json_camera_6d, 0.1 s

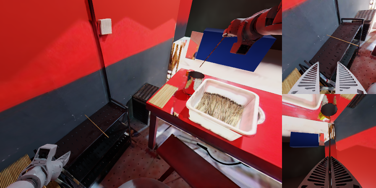R 445 -311 595, 19 -34 92, -97 -20 13, 3. L -391 293 559, -25 10 96, 95 22 23, 54. Base. Camera 642, 0 -78 -63
{"right": {"position": [0.445, -0.311, 0.595], "rotation": [-0.140, 0.917, 0.373, -0.972, -0.200, 0.126], "gripper": 0.003}, "left": {"position": [-0.391, 0.293, 0.559], "rotation": [0.187, -0.971, 0.149, 0.949, 0.218, 0.228], "gripper": 0.054}, "base": [0.000, 0.000, 0.000]}

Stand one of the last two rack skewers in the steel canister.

{"right": {"position": [0.453, -0.295, 0.627], "rotation": [-0.143, 0.925, 0.353, -0.966, -0.209, 0.154], "gripper": 0.000}, "left": {"position": [-0.391, 0.293, 0.559], "rotation": [0.187, -0.971, 0.149, 0.949, 0.218, 0.227], "gripper": 0.055}, "base": [0.000, 0.000, 0.000]}
